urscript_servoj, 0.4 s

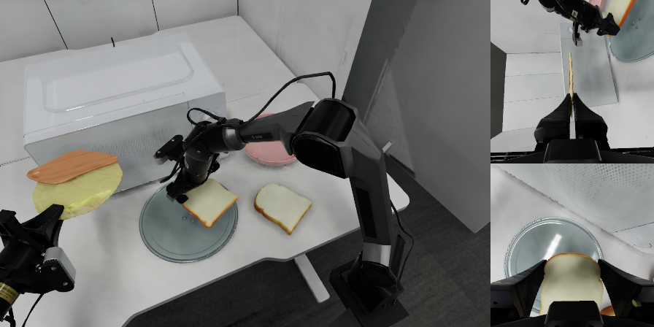R joints 37 117 -79 -7 39 12, 367 -41 72, 26 15 -95, 50 -87 0, 90. L joints 12 63 -11 61 -55 53, 276 208 249, 84 -53 -14, -11 8 -99, 3. Camera -112 21 727, 58 -26 -77, -40 -92 0
servoj([0.6506, 2.0364, -1.3714, -0.1284, 0.6748, 0.2169]) # right
rq_move(26) # right
servoj([0.2106, 1.0933, -0.1961, 1.0647, -0.9590, 0.9217]) # left
rq_move(247) # left

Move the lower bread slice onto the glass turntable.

servoj([0.7275, 2.1534, -1.5045, -0.1426, 0.7075, 0.2602]) # right
rq_move(29) # right
rq_move(255) # left
